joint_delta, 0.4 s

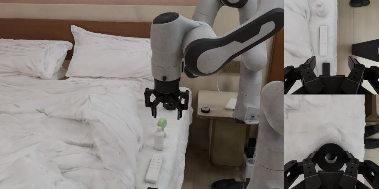R joints 0 10 2 -151 -33 157 80, 411 -329 89, -1 -21 -98, -100 3 0, 55. L joints -1 -35 12 -152 -9 115 58, 347 354 335, 0 -27 -96, -100 -1 0, 68. Camera 238 1247 734, 20 -92 -34, -98 -21 0

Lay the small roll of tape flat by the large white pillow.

R499481506496517487486518 L500500500500500500500501
